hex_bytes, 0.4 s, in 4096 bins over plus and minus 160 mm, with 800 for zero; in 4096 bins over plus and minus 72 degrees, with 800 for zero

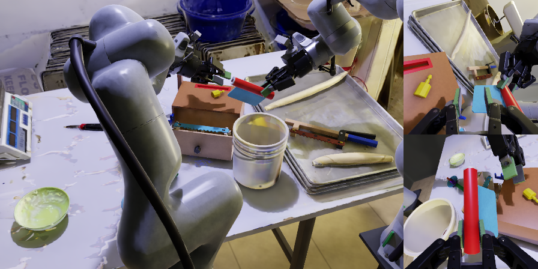R 189 744 1107, -82 47 -33, -22 27 94, 27. L 67 744 1181, 87 47 17, 49 -75 -44, 42. Camera 966, -1 64 77, 100 1 0

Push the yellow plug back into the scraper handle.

8067FD8028038077F8FE973C5467619797C9B74854
